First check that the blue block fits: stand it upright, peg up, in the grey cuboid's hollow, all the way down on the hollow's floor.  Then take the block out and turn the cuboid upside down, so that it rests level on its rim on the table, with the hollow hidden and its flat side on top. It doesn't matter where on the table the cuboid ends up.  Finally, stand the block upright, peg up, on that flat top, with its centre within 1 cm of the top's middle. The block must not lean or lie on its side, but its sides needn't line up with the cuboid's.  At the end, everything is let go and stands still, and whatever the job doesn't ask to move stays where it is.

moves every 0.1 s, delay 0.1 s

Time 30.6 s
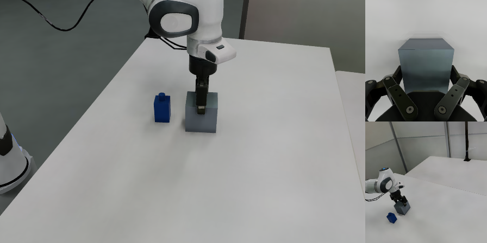C537 R512638448500600500491500400088e401528436

R500500500500500500460
R500500500500500500460
R500500500500500500460
R500500500500500500460
R500500500500500500460
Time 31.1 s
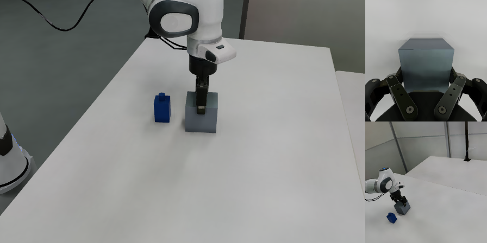C537 R512638448500600500491500400082e401528436

R500497503496500501490
R501494506491500501490
R502492510484500501490
R503492510482500501490
R503494510480500502490
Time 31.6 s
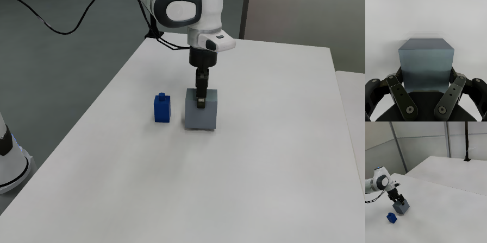C537 R512635451499599484492484402082e403529440

R503494510481501502490
R503496510481501501490
R504496510481500501490
R504497510480500501490
R504498512481501501490
